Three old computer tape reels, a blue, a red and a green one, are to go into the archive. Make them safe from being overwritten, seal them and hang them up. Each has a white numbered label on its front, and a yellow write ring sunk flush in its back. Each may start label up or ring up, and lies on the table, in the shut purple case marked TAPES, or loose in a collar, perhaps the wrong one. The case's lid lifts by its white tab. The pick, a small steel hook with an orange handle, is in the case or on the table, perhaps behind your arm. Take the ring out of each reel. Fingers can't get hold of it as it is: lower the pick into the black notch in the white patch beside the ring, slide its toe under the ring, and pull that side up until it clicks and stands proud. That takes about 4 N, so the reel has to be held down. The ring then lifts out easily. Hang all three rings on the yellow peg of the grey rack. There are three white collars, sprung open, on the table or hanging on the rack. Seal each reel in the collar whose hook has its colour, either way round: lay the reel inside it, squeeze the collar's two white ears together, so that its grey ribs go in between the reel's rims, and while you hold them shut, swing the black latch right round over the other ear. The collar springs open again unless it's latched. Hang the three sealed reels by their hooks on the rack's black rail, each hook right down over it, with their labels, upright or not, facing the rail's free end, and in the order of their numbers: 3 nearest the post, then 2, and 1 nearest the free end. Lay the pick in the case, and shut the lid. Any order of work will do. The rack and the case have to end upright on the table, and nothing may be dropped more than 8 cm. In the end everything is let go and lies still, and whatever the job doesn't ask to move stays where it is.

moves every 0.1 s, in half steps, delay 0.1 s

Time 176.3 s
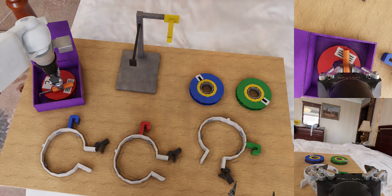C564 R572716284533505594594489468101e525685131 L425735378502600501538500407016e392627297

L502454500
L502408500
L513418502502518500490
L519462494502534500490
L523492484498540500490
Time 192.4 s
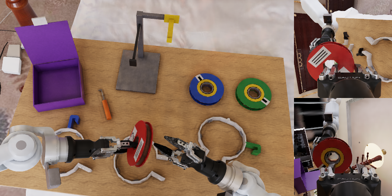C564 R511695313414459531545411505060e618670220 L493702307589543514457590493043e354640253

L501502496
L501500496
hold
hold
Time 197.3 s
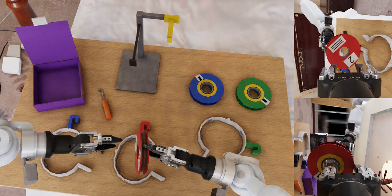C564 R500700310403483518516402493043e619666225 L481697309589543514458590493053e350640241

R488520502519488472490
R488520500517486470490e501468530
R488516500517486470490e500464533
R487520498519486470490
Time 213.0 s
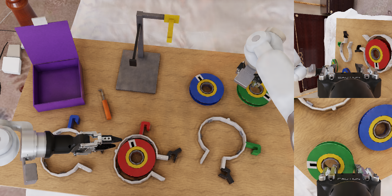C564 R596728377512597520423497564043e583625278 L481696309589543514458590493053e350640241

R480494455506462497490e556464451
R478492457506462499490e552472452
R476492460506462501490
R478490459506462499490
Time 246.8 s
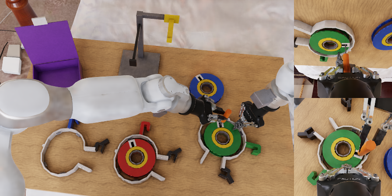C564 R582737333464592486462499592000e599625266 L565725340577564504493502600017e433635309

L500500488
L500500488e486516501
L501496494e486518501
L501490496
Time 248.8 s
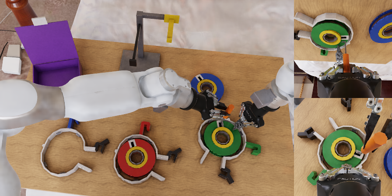C564 R582737333464592487462499592000e599625266 L565717340577564504494502600017e428636309

hold
R492486499502498498500 L479480506
R484474501501498496500 L455462512
R478466504503500495500 L451454519
R461474507506500491500 L448464516
R438486507508500486500 L439472513
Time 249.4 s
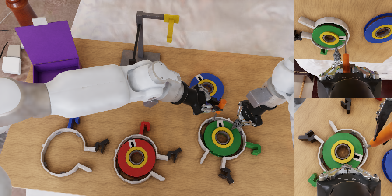C564 R580734332467594487462500592000e599622265 L558711342577564504493502600017e422633308

R424490506507498484500 L431476521e438494485
R450490503504498491500 L458486514e460502491
R480490500502498498525e502498498 L461482511
R498494502502500500525e507504495 L447480510
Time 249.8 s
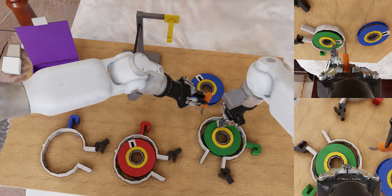C564 R569732333477597491462500592002e596616267 L546707345577564503494502600017e411631306

R494494503500500502520 L429474525
R494494503500500502506 L458484514
R497494505 L457484512
R497494505 L445480510
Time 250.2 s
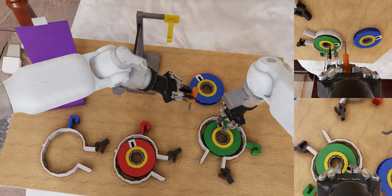C564 R569732333477597491462500593024e596617266 L535703348577564503494503600017e403629303

R498496502 L429474525
L458484514
L458486514
L446482514
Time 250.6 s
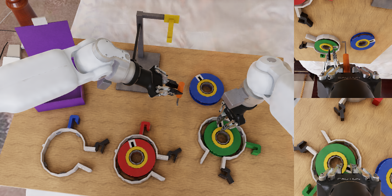C564 R569732333476597491462499593024e596617266 L525700351577564504493502600017e397627300

L429476525e455502476
L456482516e470506483
L458482516
L446480514
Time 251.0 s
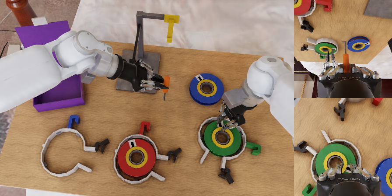C564 R569732333476597491462499593024e596617266 L514696353577564503494502600017e390627296

L429474525
L457482518
L457484518
L444480516
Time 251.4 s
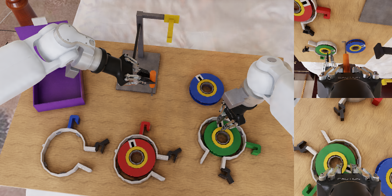C564 R569732333476597491462499593024e596617266 L504693356577564504493502600017e385626293

L428476527
L455484519
L456484516
L444480514e478508482
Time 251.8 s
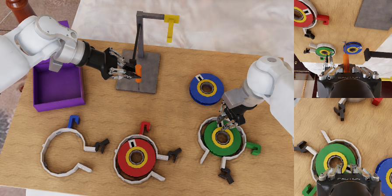C564 R569732333476597491462499593024e596617266 L493689359577564503494503600017e381625289

L428476527e474508478
L457482518
L458482516
L444476516
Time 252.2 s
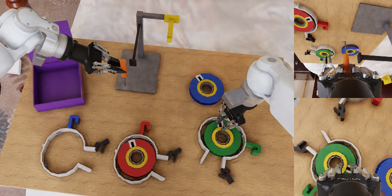C564 R569732333476597491462499593024e596617266 L482686361577564503494503600017e377626286

L432476527
L453486519
L464486515
L465486510
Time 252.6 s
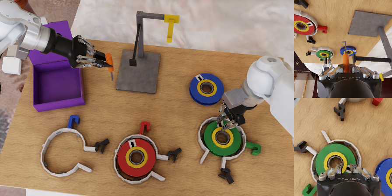C564 R569732333476597491462499593024e596617266 L473682364577564503494502600017e375625284

L464488515
L470492512
L477492508
L481492508
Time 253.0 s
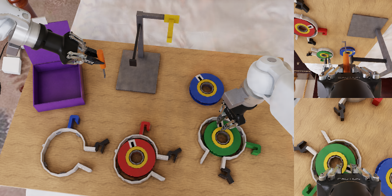C564 R569732333476597491462499593024e596617266 L467680366577564503494503600017e374625283

L483494507
L483494507
L483494505
L483494505
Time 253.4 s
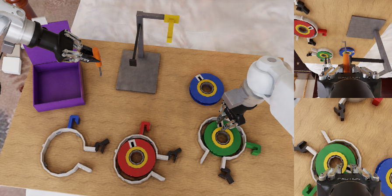C564 R569732333476597491462499593024e596617266 L464679367577564503494502600017e374625283

L487496504
L492498503
L496498503
hold
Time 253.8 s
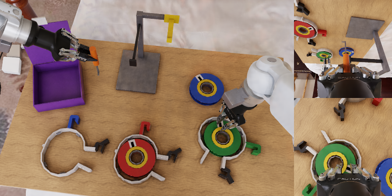C564 R569732333476597491462499593024e596617266 L462679367577564503494502600017e374624282

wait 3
R498506498
R495510497500502500500
R497512496
R499514496
R502516498
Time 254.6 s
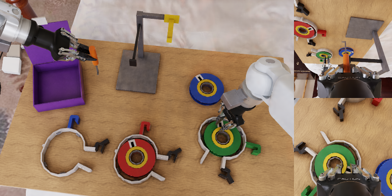C564 R568733333476597492463499593024e596617266 L462678367577564504494502600017e374624282

R502514500
R504514499
R504516501
R504514499
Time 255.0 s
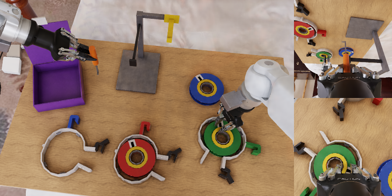C564 R568735333476597492463499593024e596618267 L462678367577564504494502600017e374624282

R502514500
R502516502
R500500500
R500500500
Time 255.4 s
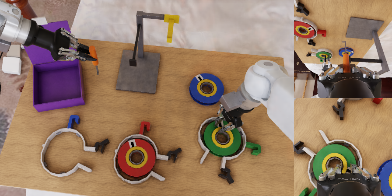C564 R568736333476597492463499593024e596619267 L462678367577564504494502600017e374624282

hold
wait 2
R502500500
R502500500500500500475
R502500500500500500475
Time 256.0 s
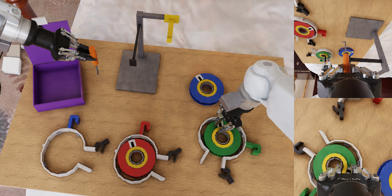C564 R568736333476597491463499593020e596619267 L462678367577564504494502600017e374624282

R500500502500500500485
R500500502500500500490
R500500500500500500490
R500500500500500502490
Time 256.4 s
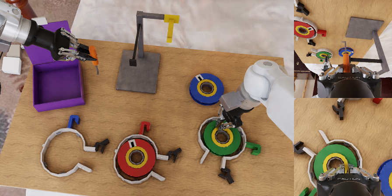C564 R568736333476597492463499593010e596619267 L462678367577564504494502600017e374624282

hold
hold
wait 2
R500480500
R500462500
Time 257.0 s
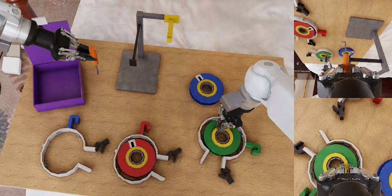C564 R568736333476597491463499593010e597618266 L462678367577564504494502600017e374624282

R490434510507504507490
R481418520515510514490
R477430529522514520490
R471450530525516526490e551510444
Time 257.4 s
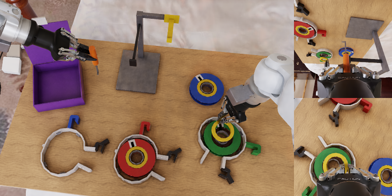C564 R566724336469595500468489594010e601614260 L462678367577564504494502600017e374624282

R470464524523516526490e551522444
R468464526523516526490
R466464527523516526490
R468466526523516528490
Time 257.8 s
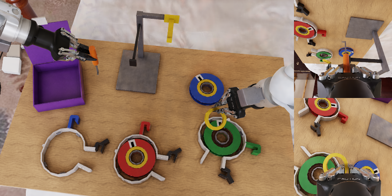C564 R560717342453585522484467593010e610617249 L462678367577564504494502600017e374624282

R470466524523516526490
R470466524523516526490
R466464527523516526490
R466468525521516527490
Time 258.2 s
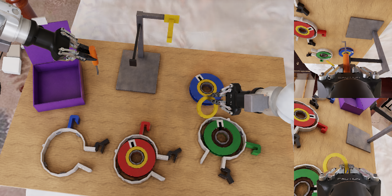C564 R553711348442569543504450586010e616621241 L462678367577564504494502600017e374624282

R466466525522516529490
R468466524522516529490e516538477
R468466524521518527490e513538481
R464464525521518527490
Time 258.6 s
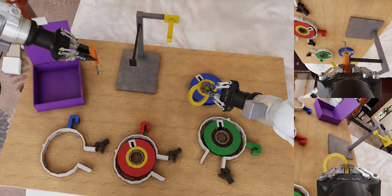C564 R547705355437547562527439574010e619628236 L462678367577564504494502600017e374624282

R464466525519516527490
R466466525520516529490
R464466527520518529490
R462466525519518527490
